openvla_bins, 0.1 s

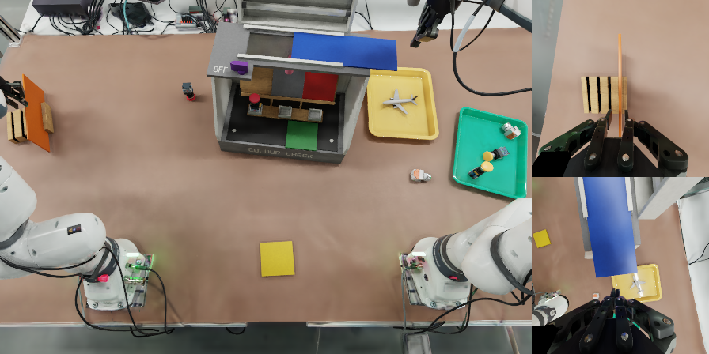R 407 -365 797, -3 38 93, 21 -90 37, 1. L -888 -264 1067, 1 34 94, 94 -32 11, 26. Camera 1042, -1 -35 -94

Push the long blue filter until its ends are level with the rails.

127 129 130 134 132 122 2 128 128 128 128 128 128 78
